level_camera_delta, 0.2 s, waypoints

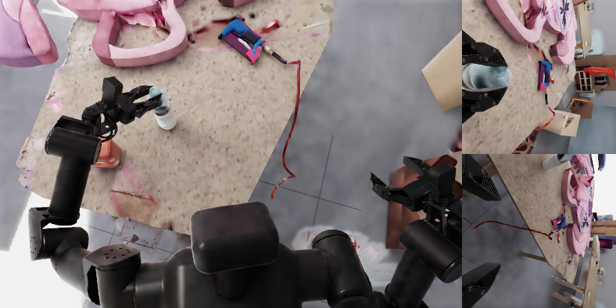R 430 889 253, -33 59 74, 91 -2 42, 103. L -262 970 524, 56 51 65, 76 1 -65, 37. Camera 1209, -1 95 31, 100 1 0

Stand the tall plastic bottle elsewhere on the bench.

L500500500500500500489
